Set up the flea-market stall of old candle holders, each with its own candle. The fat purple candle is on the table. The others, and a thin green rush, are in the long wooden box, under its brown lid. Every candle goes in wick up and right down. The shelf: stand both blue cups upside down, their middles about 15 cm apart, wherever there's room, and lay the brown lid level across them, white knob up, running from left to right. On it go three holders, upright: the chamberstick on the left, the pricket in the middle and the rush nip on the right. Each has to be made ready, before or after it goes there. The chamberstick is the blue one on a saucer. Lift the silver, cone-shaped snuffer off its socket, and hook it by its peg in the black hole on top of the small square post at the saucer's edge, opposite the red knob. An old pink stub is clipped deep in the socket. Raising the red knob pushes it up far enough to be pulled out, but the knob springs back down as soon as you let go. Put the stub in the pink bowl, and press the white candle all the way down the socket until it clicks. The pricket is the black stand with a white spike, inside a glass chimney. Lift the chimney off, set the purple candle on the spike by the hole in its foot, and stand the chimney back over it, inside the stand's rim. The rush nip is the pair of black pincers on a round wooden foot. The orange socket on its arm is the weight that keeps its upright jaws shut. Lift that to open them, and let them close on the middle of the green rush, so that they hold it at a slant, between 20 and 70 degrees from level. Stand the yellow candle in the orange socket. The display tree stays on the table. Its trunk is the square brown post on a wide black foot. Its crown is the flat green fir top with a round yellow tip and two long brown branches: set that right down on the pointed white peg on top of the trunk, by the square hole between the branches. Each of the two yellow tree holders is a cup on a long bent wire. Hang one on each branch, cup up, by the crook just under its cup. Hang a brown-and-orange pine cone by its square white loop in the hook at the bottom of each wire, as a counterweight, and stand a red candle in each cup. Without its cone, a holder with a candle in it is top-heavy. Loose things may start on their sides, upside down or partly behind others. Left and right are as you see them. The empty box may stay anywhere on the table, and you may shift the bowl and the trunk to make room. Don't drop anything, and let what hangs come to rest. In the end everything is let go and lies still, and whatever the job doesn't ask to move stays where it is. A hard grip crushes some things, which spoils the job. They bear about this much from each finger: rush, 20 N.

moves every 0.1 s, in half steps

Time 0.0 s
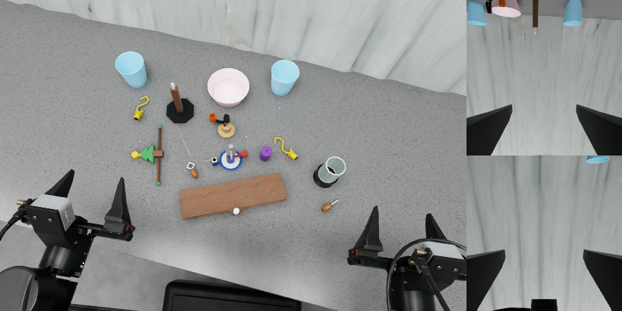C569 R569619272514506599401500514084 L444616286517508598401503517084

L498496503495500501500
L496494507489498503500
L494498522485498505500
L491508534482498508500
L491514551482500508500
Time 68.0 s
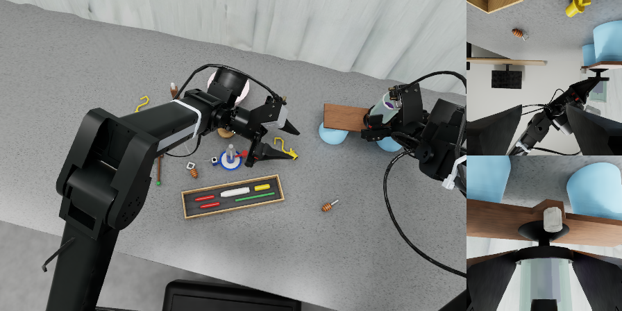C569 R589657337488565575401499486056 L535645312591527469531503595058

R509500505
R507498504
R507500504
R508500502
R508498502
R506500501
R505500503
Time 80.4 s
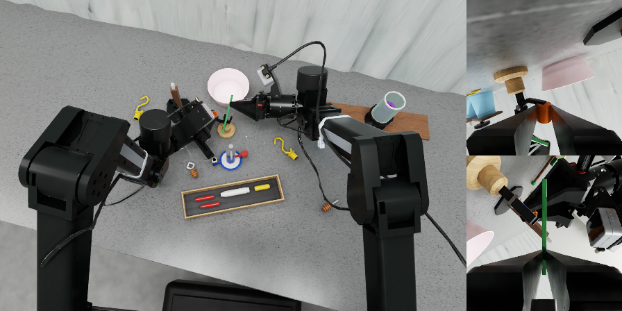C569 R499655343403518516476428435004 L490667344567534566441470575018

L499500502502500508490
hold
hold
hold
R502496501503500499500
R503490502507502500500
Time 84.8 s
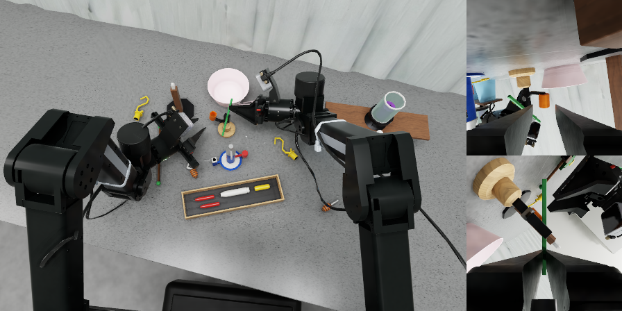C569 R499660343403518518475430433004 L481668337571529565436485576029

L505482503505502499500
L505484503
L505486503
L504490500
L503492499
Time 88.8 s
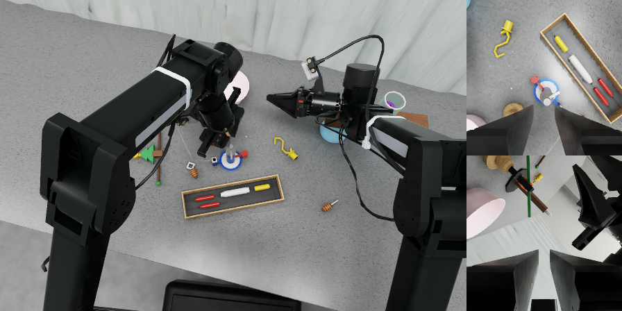C569 R520644341405518526469430436012 L500655318525596489455502411027

L495504497
L496502500
hold
hold
hold
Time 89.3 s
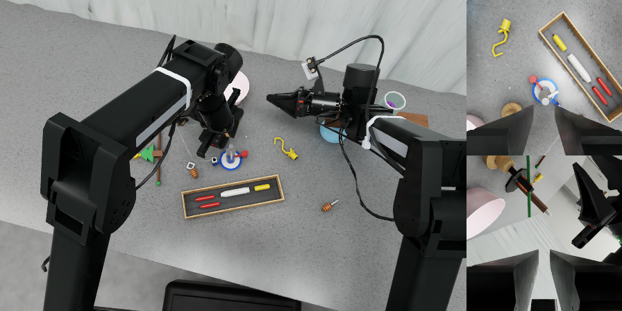C569 R520644341405518526469430436012 L499655318524596489455501411027

L501508498
L502518497
L505526496
L508528498
L510524499
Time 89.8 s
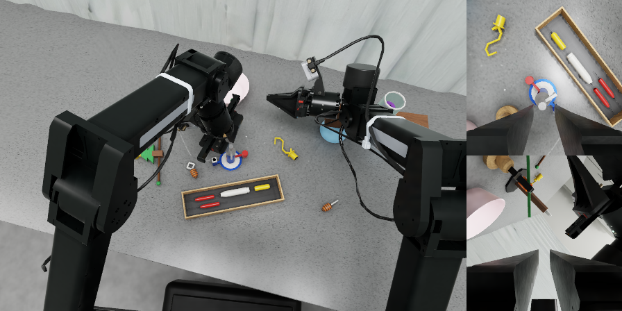C569 R520644341405518526469430436012 L499660317524596488454500411027

L509516501
L506508501500500500473
L503502502500500500473
L502500501500500500487
L502498501500500500490
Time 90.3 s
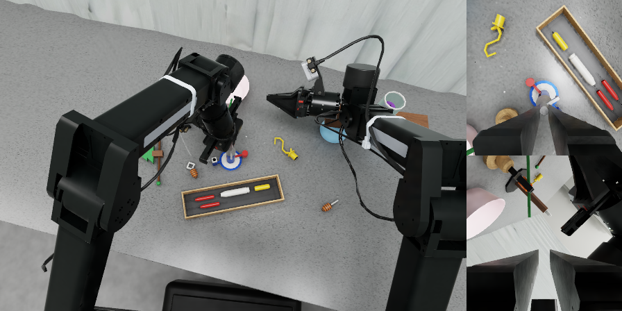C569 R520644341405518526469430436012 L500662317524596488454501411010

L503486499500500500490
L501476498500500500490
L499468497506522501490
L498460496514546504490
L494464494520580505490
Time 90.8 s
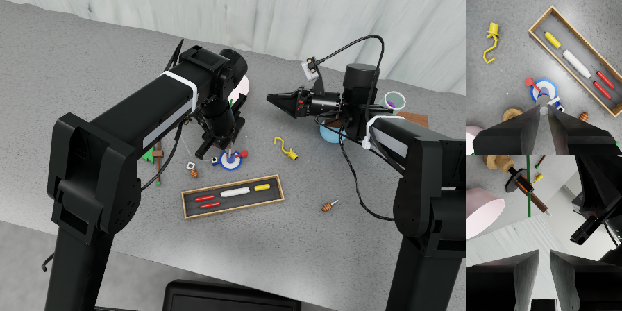C569 R520644341405518526469430436012 L500657317519597489438503422010

L491474492524602507490
L484486491523616509490
L483490490523622509490
L483494493518624508490
L485496494516626509490
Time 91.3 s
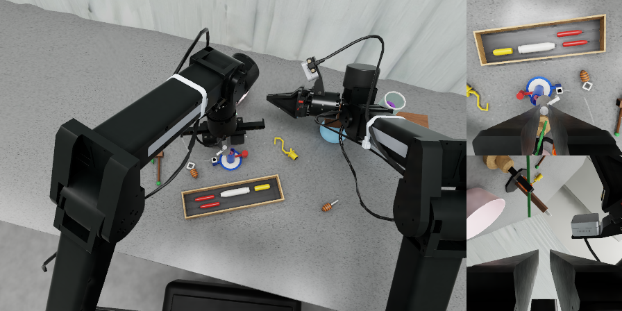C569 R520644341405518526469430436012 L496656314503600492400503502010

L486502492512626512490
L487504495509624512490
L492504498506618510490
L491506499503610511490
L492508498500606512490
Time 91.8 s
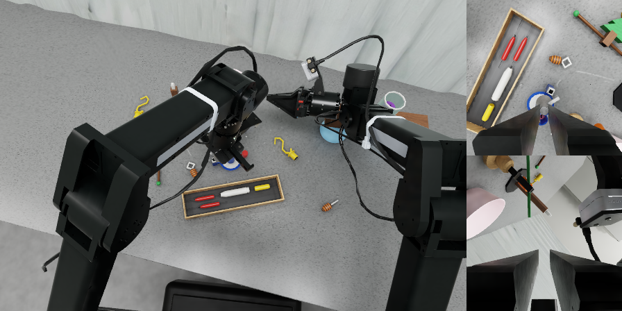C569 R520644341405518526469430436012 L491660312487599498442494581010

L495510497497604512490
L497514498493600512490
L498518499492598514490
L500522500491586511490
L503524499491574511490
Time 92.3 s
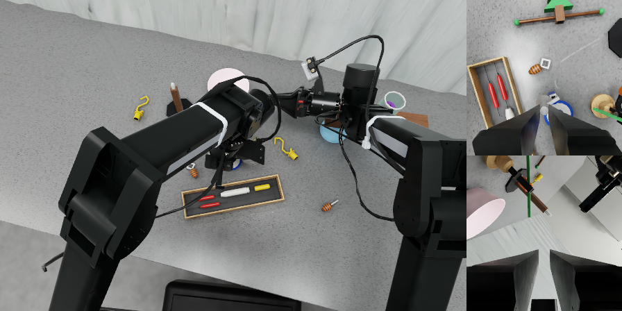C569 R520644341405518526469430436012 L489664311475597505513498599011

L505524503494546506490
L506526501497524501490
L506516501498510496490
L507506500
L507500500
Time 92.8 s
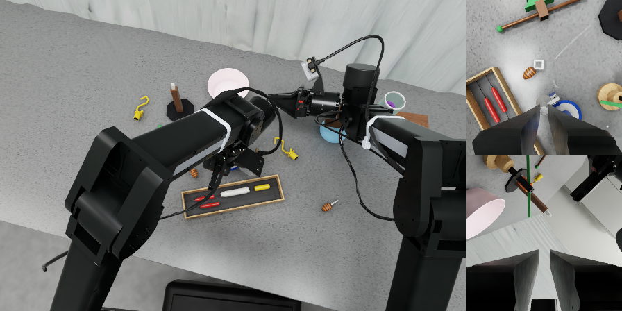C569 R520644341405518526469430436012 L489668311473596508529501596011

L507500500
L505500499
L506500497
L506502497
L504500498
hold
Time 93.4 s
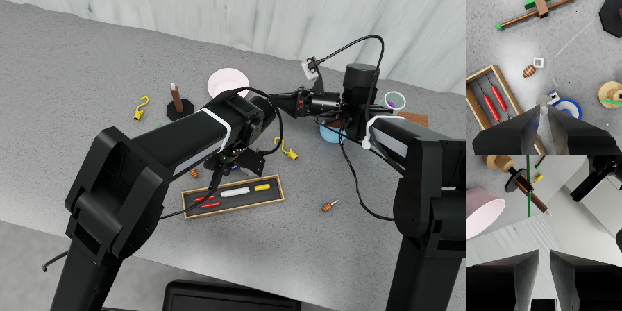C569 R520644341405518526469430436012 L490668311475596507529501596011

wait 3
L503500499
L505502499500498500490
L504508498
L502514497
L499518497
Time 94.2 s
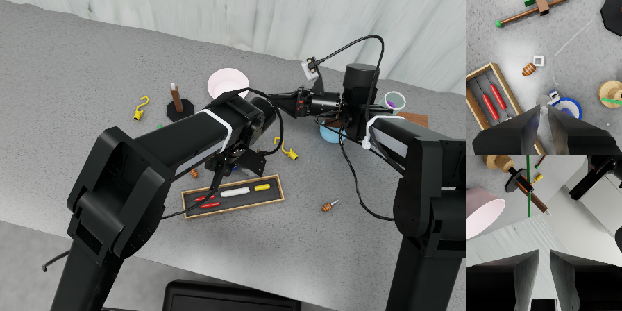C569 R520644341405518526469430436012 L490669311475597507528501596011

L500518500
L500514500
L501512498
L501512498
L500512500
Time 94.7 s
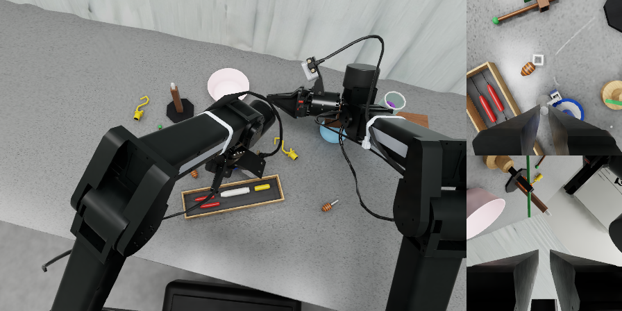C569 R520644341405518526469430436012 L491672311475597507528501596011

L500510500
L500506500
L498504499
hold
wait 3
L500502500500500500515
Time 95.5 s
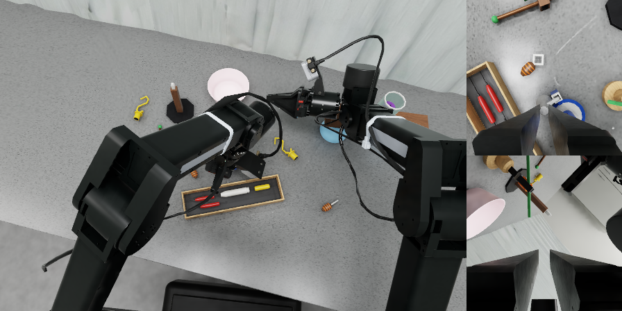C569 R520644341405518526469430436012 L491673311475597507528501596012

L500500500500500500515
R500498500 L500500500500500500511
hold
R504496498505500496500 L504484498
R507492495510498492500 L506466497
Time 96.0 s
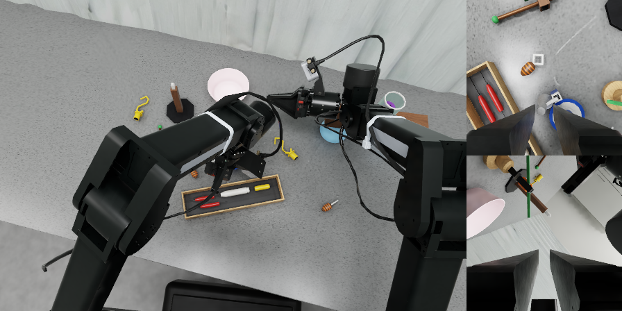C569 R520644340405519526469431434012 L491672311475597506528501596024

R510502487520492482507 L512448495502494489500
R513514482527490474507 L515436495503486479500
R508538470535480465515 L513444501505470452500
R505556464540472459512 L509458505504458433500
R499576453543462458507 L510468518506456422510
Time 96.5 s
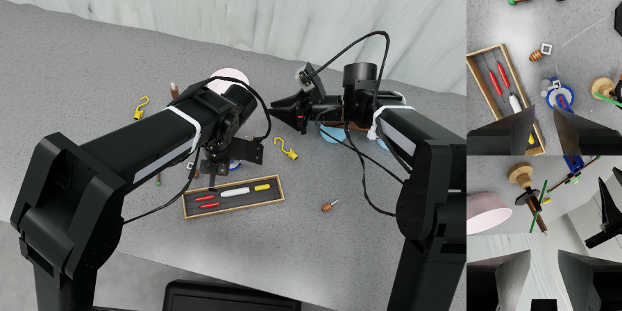C569 R522649335408535518467458415029 L491661310504600506506494600026

R494590448540454459500 L519470523509460417510
R487594446539444465500 L521474524510466416506
R485592447539436469500 L523472525512472417500
R481582449534438478500 L521472528512478419500
R479570453527442486500 L522472529512484419500
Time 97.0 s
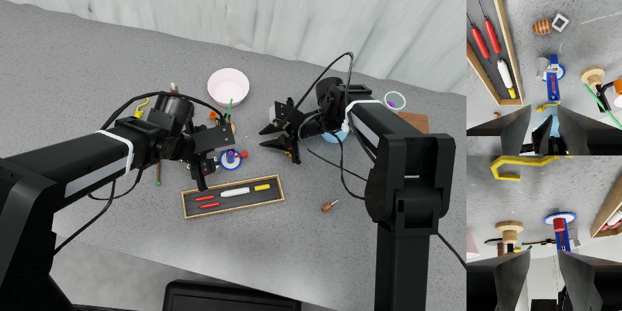C569 R518669325416554493504492400030 L492660312558579518476497597034

R481548466517454491500 L521474528514492425500
R484534472510466494500 L519474527515498430500
R491516481502482497500 L517482522515504439500
R498506487498494499500 L515484518515508446500
R502502492 L515488514515510458500
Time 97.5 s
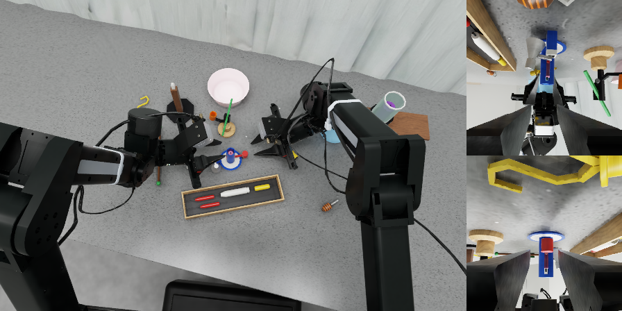C569 R515675322420557482523501403030 L495660316588541523474503596034

R502502492 L515492511515510467500
R503502495 L514494508511508477500
R503500495 L512496507510506483500
R503500495 L507494504508502491500
L503494502505500496500
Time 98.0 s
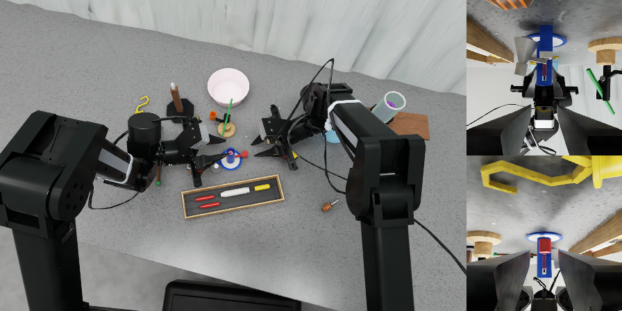C569 R515675321420557481523499403030 L498660318594527521478501597034

L501492503
L502494501
L502496501
L500496500
hold
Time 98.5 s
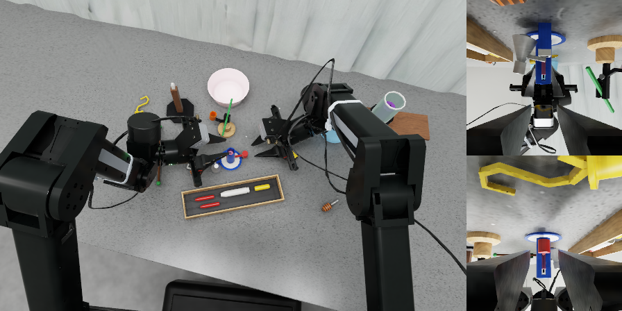C569 R515675321420557481523499403030 L498660318594526521478501597034

hold
hold
R486510496
R472520493500504500500
R464522495
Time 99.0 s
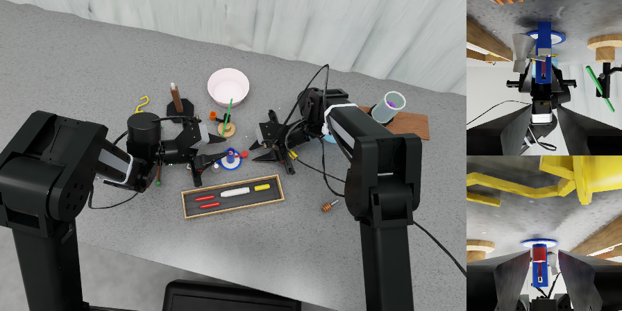C569 R513679319420557480522497402030 L498660318594526521478500597034

R462514501
R474506505
R481504505
R488498505501500503469
R491496504501500503469
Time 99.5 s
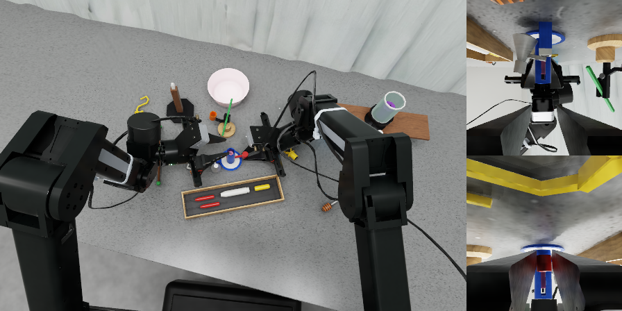C569 R509681319420558482521498402015 L498660318594526521478500597034

R495496501501500503484
R493496500501500503486
R493492500501500503486 L506502501500504500500
R495488501501500503486 L511506502
R495480501 L513518501
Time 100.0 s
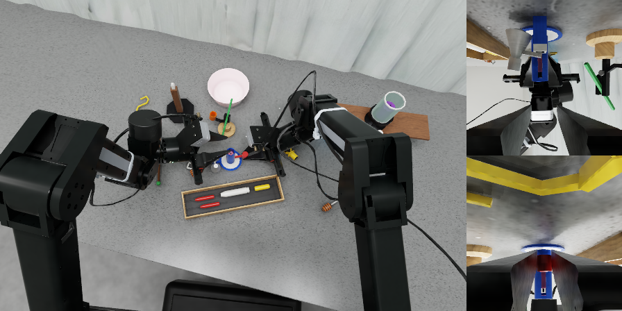C569 R509680319420558482521498402015 L499659319595525520479499598034

R495472501 L517530498
R495466501 L515528502
R495466501 L510520503
R495472501 L503512502
R496478500 L501508503
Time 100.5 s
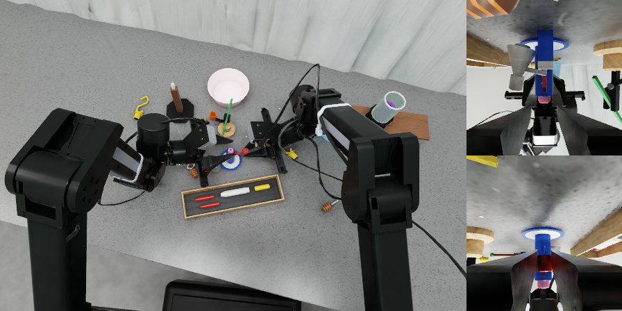C569 R509675319420558482521499402015 L502663318595525519480499598034

R496486500 L499508502
R496490500 L499508502
R495492501 L499508502
R495492501 L499508502
R495492501 L500506500
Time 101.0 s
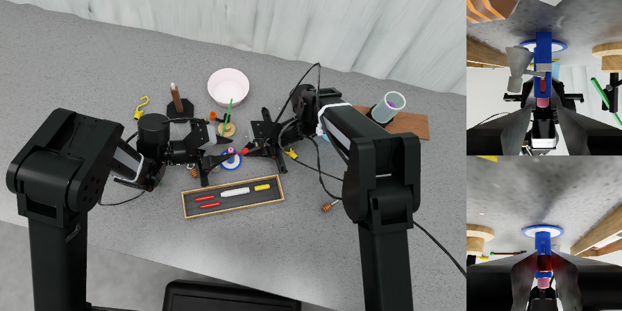C569 R509675319420558482521499402015 L502663319595526520480500598034

R496492500 L500504500
R496492500
R496494500
R497498501
hold
R499496502
R499496502
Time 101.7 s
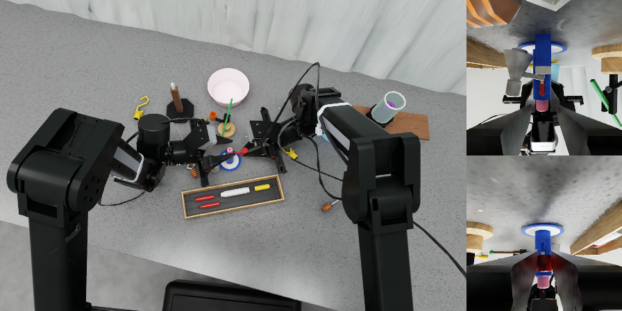C569 R508674319420557482521498402015 L502664319594526520479500598034

hold
hold
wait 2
L497502498500506500500
L493502496500510500500
L494502494500508500466
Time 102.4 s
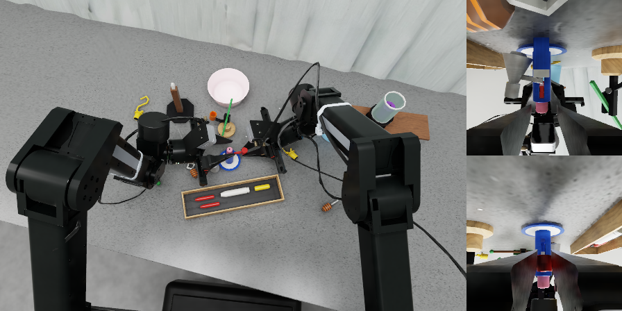C569 R508674319420557482521499402015 L501664319595526517482501598027

L496500495500504500466
L499498497501504498481
L498498499503502499487
L499498497503502499487
L499498497501502498487
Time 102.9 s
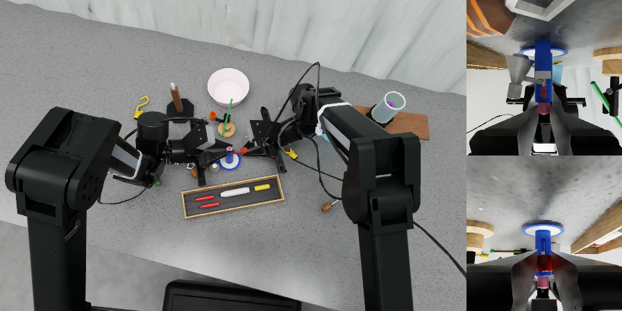C569 R508674319420557482521499402014 L501664318595526516483500599014

hold
hold
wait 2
L500490500
L500482500499500502490
L498462499
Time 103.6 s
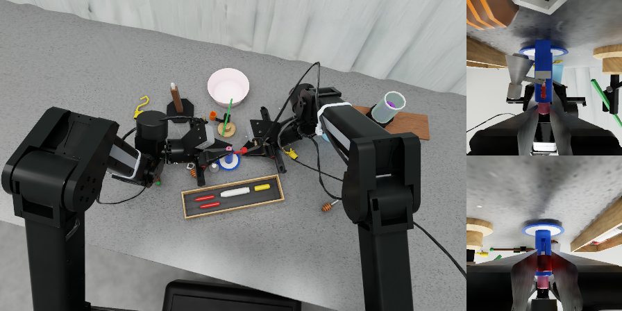C569 R507673319419555482521498402014 L500663318595527516483501599014

R502504501 L498446499
R506520501501500494490 L492436521491486507490
R511534502502500489490 L489430542482472515490
R502528497 L480454581470446531490
R496526495 L475476601461430540490
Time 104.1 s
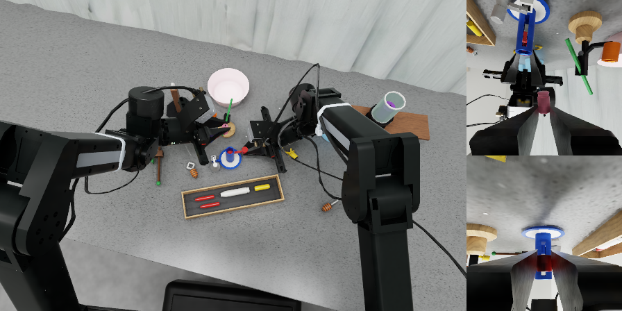C569 R508676320420558483521501402014 L498650329585542532461509592014

R497528494 L476494613460422544490
R497524494 L472502618463420543490
R497514494 L472514616471426541490
R497508494 L471528606475430539490
R497504494 L474536596483438534490
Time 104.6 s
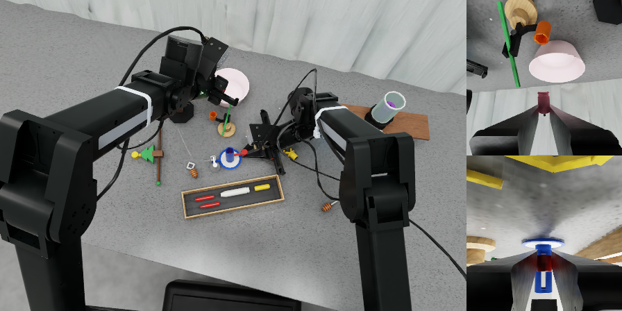C569 R508679320420558483521500402014 L494650357541572556416505554014

R497504494 L479534592489446531490
R497502494 L484542583493460524490
R498500496 L486550575496470519490
R498500496 L495564560497482512490
R498500496 L501574547498490508490
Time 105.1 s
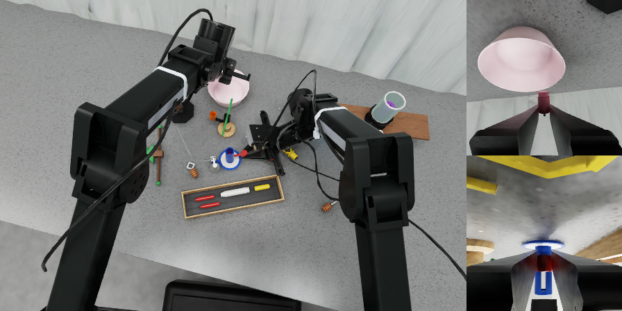C569 R508679320420558483521500402014 L493662375517578560406495533014

L509576519
L513572498
L510548499
L510530503
L503512506
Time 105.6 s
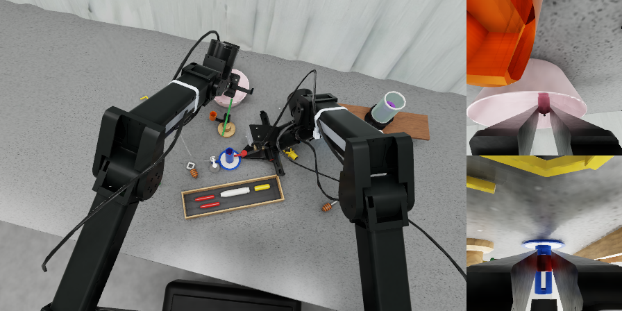C569 R508679319420557482521499402014 L496676375516580558406494533014

L498502508
L496498507
L496498507
L496498507
L497498505
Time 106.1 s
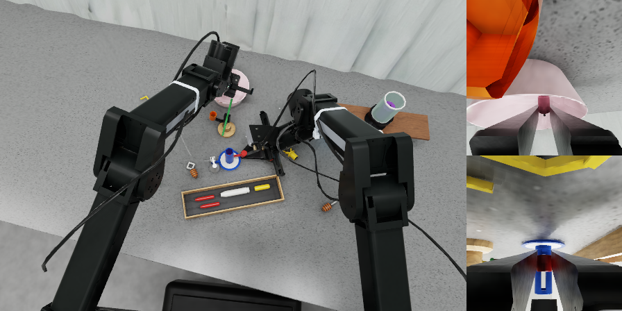C569 R508679319420557482521499402014 L496677375515579559406494533014

L498498503
hold
hold
hold
hold
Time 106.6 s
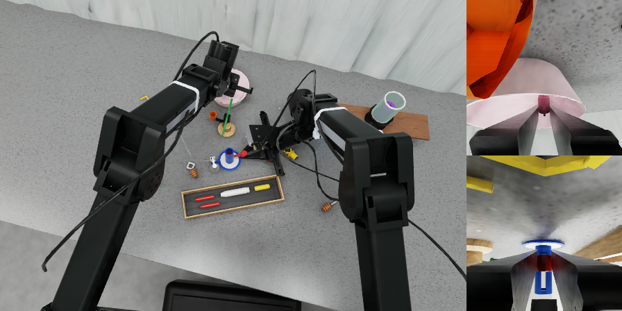C569 R508679319420557482521499402014 L495676376514579560405493532014

R500500500500500500515 L500500500500500500515
R500500500500500500515 L500500500500500500515
R500500500500500500511 L500500500500500500512
hold
R510494503 L500480500
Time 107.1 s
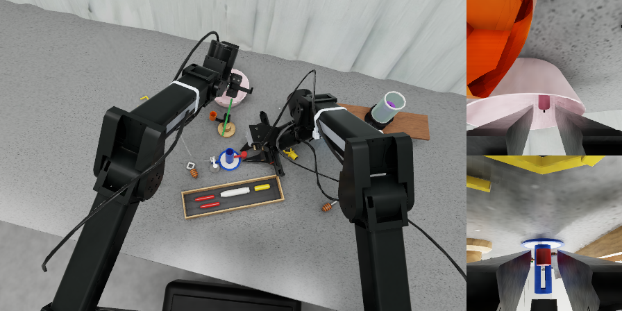C569 R508679319420557482521498402028 L495676376514579560405493532028

R518488506 L498460499
R533478510 L499440495497494494506
R543472514 L500422496494488487506
R540474512 L502416473481470468493
R531480507 L501422447472454453490
